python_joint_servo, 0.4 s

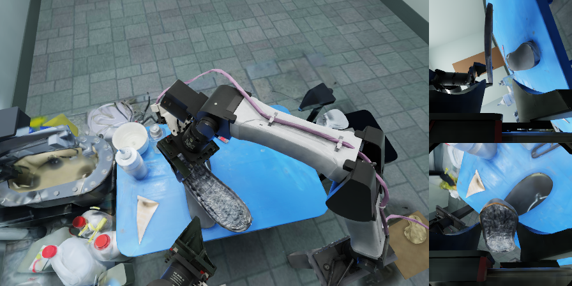R joints 39 125 119 -62 -15 16, 342 31 311, 12 43 -89, 45 -83 -34, 76. L joints -59 58 9 27 -4 99, 202 67 289, 54 -76 -37, -6 40 -91, 60. Camera 115 47 860, 44 -17 -88, -36 -93 0
right.servo_j([0.673, 2.187, 2.075, -1.073, -0.267, 0.284])
right.gripper.move(0.076)
left.servo_j([-1.021, 1.010, 0.158, 0.478, -0.067, 1.733])
left.gripper.move(0.060)

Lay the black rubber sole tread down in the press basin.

right.gripper.move(0.035)
left.servo_j([-1.052, 1.032, 0.209, 0.463, -0.088, 1.806])
